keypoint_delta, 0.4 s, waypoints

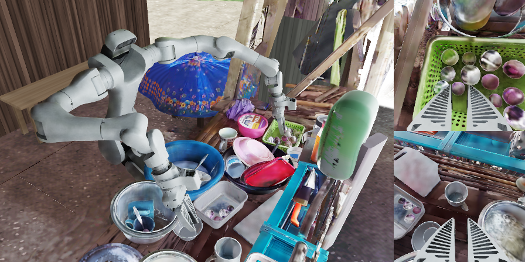R -13 877 728, 39 91 -15, -23 -6 -97, 27. L 491 1051 1541, 27 96 -2, -35 8 -93, 34. Base. Camera 1080, 0 56 83, 100 0 0

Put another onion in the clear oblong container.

R500500500500500504498499495 L500502497503500504499501494 B500500500
